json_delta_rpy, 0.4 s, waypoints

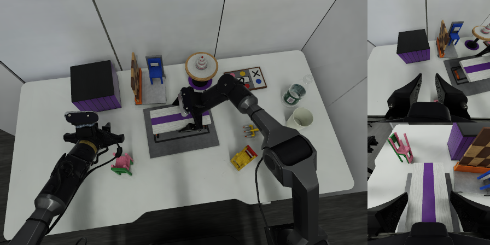R 430 -11 97, -6 69 -72, 100 8 0, 99. L 393 229 173, 72 -8 -69, -14 -99 -2, 32. Camera 109 12 860, 36 -4 -93, -12 -99 0

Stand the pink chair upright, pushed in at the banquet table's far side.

{"right": {"position": {"x": 1.1, "y": -14.3, "z": 10.9}, "rotation": {"roll": -0.3, "pitch": 0.1, "yaw": 0.0}, "grip": 1.00}, "left": {"position": {"x": -25.3, "y": -8.2, "z": -5.9}, "rotation": {"roll": 0.4, "pitch": 4.0, "yaw": -0.4}}}
